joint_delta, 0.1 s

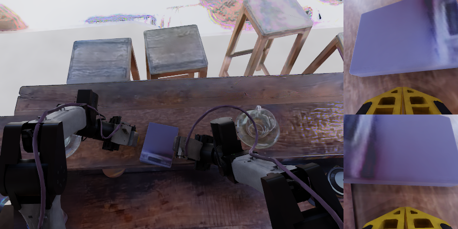R joints 21 115 55 8 -31 -60, 378 0 155, 31 67 -68, 94 -9 33, 0. L joints 7 125 76 -38 51 110, 398 158 158, 12 -77 -63, -95 10 -30, 0. Camera 54 11 956, 48 5 -87, 10 -100 0

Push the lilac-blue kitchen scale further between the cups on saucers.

R517512526506511514500 L482467447579470460500
